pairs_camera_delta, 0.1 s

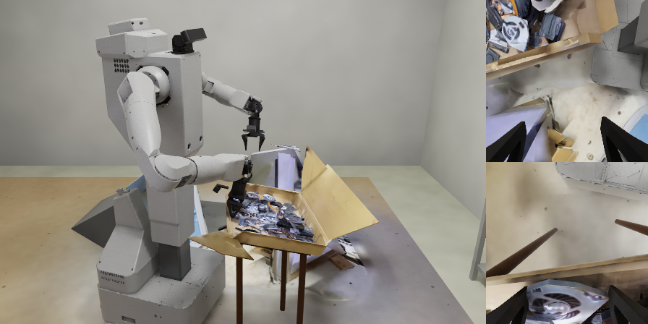R -39 214 1845, -19 94 27, 14 -24 96, 67. L 48 -66 2156, -7 100 -6, -99 -6 16, 63. Camera 914, 0 -94 -34

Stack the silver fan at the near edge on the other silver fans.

R: position x=-4 y=-16 z=-8 rotation rx=-0.3 ry=-3.0 rz=+8.3 grip=-11 | L: position x=+0 y=+0 z=+0 rotation rx=+0.0 ry=-0.1 rz=+0.0 grip=+1
